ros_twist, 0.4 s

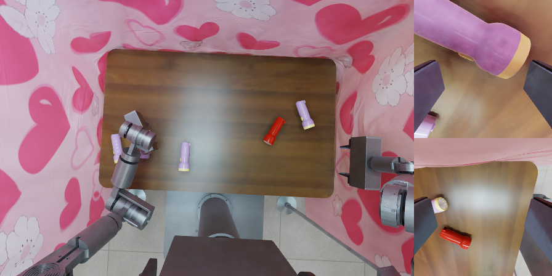R 318 -416 204, 1 -2 -100, -100 1 -1, 82. L 382 296 49, 1 -1 -100, 88 48 0, 75. Camera 333 58 1068, 5 0 -100, 5 -100 0

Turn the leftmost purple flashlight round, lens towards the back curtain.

right_twist: {linear: {x: 0.000, y: 0.000, z: 0.000}, angular: {x: 0.00, y: 0.00, z: 0.00}}
right_gripper: {position: 0.082}
left_twist: {linear: {x: 0.000, y: -0.004, z: 0.057}, angular: {x: -0.01, y: 0.00, z: 0.00}}
left_gripper: {position: 0.075}
